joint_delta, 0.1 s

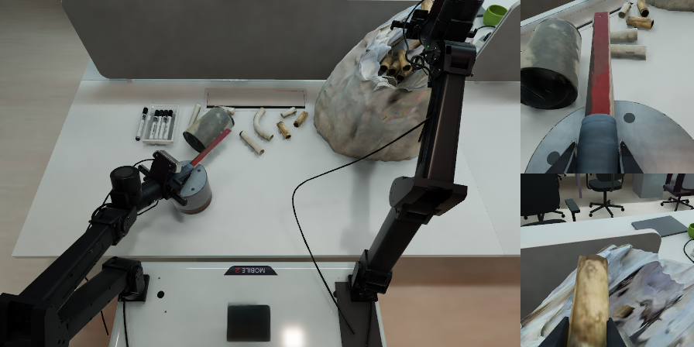R joints -12 106 132 -40 0 1, 521 -415 440, 94 -21 -28, -22 -98 0, 23. L joints -10 49 20 3 24 16, 281 184 133, 73 -55 -41, -62 -79 -4, 26. Camera -158 -18 879, 51 -1 -86, 0 -100 1

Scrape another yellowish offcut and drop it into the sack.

R498503500503496496477 L498503498476514501474
